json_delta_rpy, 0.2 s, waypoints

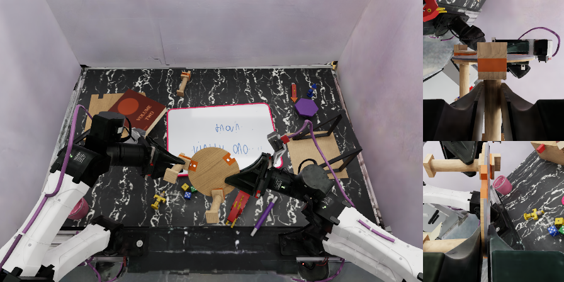R 118 -41 260, 32 94 8, 70 -19 -68, 5. L 141 91 290, 20 -84 -51, 62 -30 73, 19. Camera -168 12 930, 51 -1 -86, 0 -100 1

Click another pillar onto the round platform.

{"right": {"position": {"x": 0.0, "y": 0.0, "z": 1.1}, "rotation": {"roll": 0.0, "pitch": -0.3, "yaw": -0.6}, "grip": 0.00}, "left": {"position": {"x": -1.2, "y": -1.6, "z": -1.5}, "rotation": {"roll": -0.9, "pitch": 0.0, "yaw": 0.1}, "grip": 0.00}}
